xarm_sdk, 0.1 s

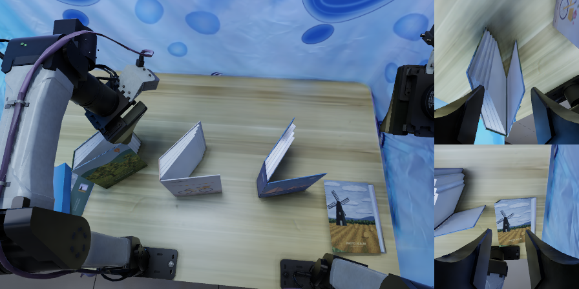R 270 -280 307, 47 -2 -88, -2 -100 1, 42. L 283 263 193, 13 -19 -97, -70 -71 5, 60. Camera 53 0 723, 36 7 -93, 8 -100 -4
right.set_servo_cartesian([270.1, -280.0, 307.2, 179.4, -27.8, -1.0])
right.set_gripper_position(408)
left.set_servo_cartesian([283.0, 263.5, 192.7, 177.3, -13.0, -44.1])
left.set_gripper_position(583)

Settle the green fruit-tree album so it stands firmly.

right.set_servo_cartesian([270.2, -280.0, 307.0, 179.4, -27.8, -1.0])
right.set_gripper_position(415)
left.set_servo_cartesian([296.8, 272.8, 206.3, 180.1, -14.5, -44.2])
left.set_gripper_position(589)
